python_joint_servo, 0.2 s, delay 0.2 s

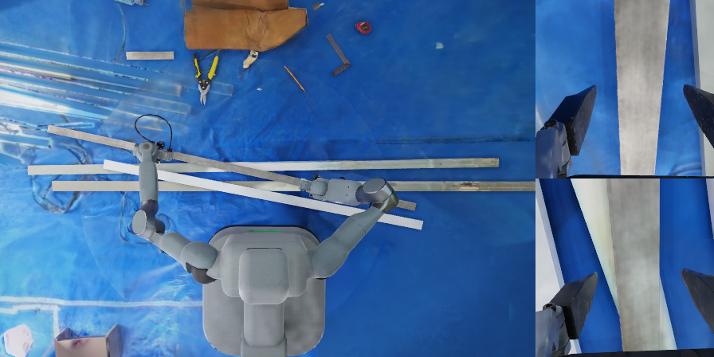R joints 7 46 -111 98 57 -32 6, 244 -249 42, 0 1 -100, 98 -22 0, 70. L joints 39 -43 8 -49 40 -19 59, 409 510 39, 0 0 -100, -98 22 0, 70. Camera 387 -6 2408, -5 -1 -100, -1 -100 1
right.servo_j([0.118, 0.804, -1.935, 1.714, 0.988, -0.566, 0.110])
right.gripper.move(0.070)
left.servo_j([0.676, -0.757, 0.137, -0.857, 0.695, -0.339, 1.033])
left.gripper.move(0.070)

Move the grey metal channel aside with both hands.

right.servo_j([0.139, 0.863, -2.007, 1.685, 1.049, -0.513, 0.140])
right.gripper.move(0.069)
left.servo_j([0.668, -0.775, 0.144, -0.822, 0.709, -0.348, 1.011])
left.gripper.move(0.069)
